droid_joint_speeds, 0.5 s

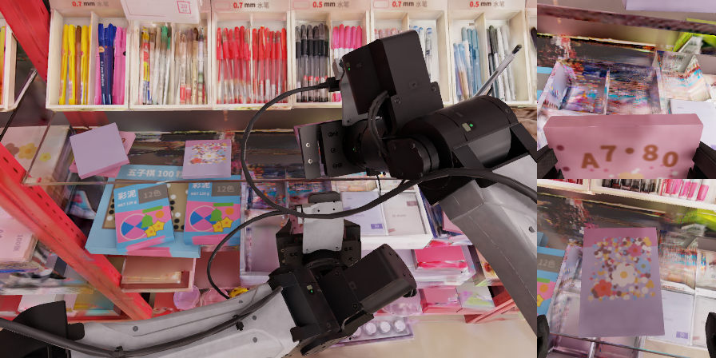R joints 24 82 94 -62 9 9, 345 -106 315, 65 12 -75, 20 -98 1, 97. L joints -68 94 66 -23 -57 -53, 278 -74 196, 90 0 -43, 5 -99 11, 74. Camera 5 8 712, 57 -2 -82, -2 -100 1

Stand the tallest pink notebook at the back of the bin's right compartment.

[0.00, 0.00, 0.01, -0.01, -0.01, 0.00, 0.00, -0.03, 0.13, -0.05, 0.32, -0.05, 0.22, 0.31]
